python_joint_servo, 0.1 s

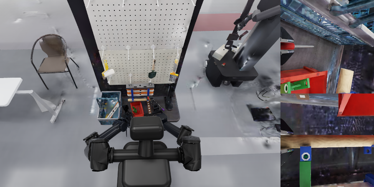R joints -31 -16 66 -53 39 18 -33, 602 -85 127, 95 30 -1, 1 0 100, 24. L joints -21 29 -56 -88 71 7 60, 493 160 66, 70 20 -69, 30 -95 2, 13. Camera -156 18 1342, 57 1 -82, 0 -100 -1
right.servo_j([-0.547, -0.277, 1.144, -0.918, 0.682, 0.306, -0.582])
right.gripper.move(0.024)
left.servo_j([-0.367, 0.500, -0.982, -1.532, 1.246, 0.126, 1.055])
left.gripper.move(0.013)

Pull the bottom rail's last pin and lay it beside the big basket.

right.gripper.move(0.000)
left.servo_j([-0.368, 0.462, -0.994, -1.460, 1.225, 0.108, 1.040])
left.gripper.move(0.000)
